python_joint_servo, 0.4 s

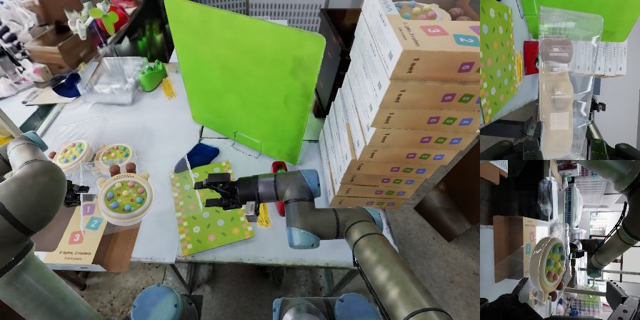R joints 94 -112 142 -136 -14 16, 267 161 341, -1 98 -22, 0 22 98, 88. L joints 140 -57 78 -29 -133 264, 303 537 264, 6 -100 -8, 3 -8 100, 42. Camera -131 14 997, 62 5 -78, 5 -100 -2
right.servo_j([1.640, -1.948, 2.476, -2.366, -0.243, 0.281])
right.gripper.move(0.088)
left.servo_j([2.446, -0.987, 1.366, -0.503, -2.319, 4.614])
left.gripper.move(0.042)

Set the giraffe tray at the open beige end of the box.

left.servo_j([2.441, -0.961, 1.348, -0.470, -2.292, 4.645])
left.gripper.move(0.006)
